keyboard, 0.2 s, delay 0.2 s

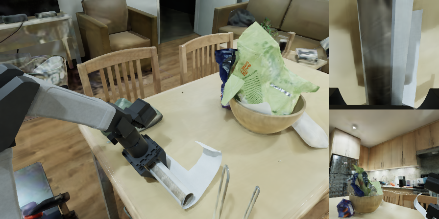R -14 557 450, 36 91 19, 72 -40 57, 41. Camera 603, 0 59 81, 100 0 0

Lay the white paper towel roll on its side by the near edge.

> d1 f3 w1 x11
